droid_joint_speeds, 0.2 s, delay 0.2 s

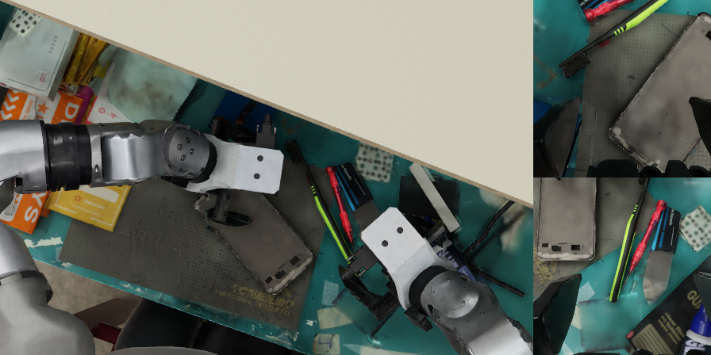R joints -30 -74 35 -36 64 51 10, 214 -104 97, 26 50 -82, 88 -48 -2, 80. L joints -68 60 -82 -15 -52 34 -22, 241 49 54, 7 -52 -85, -99 -13 0, 81. Camera 132 -7 891, 14 5 -99, 34 -94 0

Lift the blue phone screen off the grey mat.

[0.00, 0.00, 0.00, 0.00, 0.00, 0.00, 0.00, 0.00, 0.40, -0.14, 0.65, 0.04, -0.41, 0.50, 0.64, 0.00]
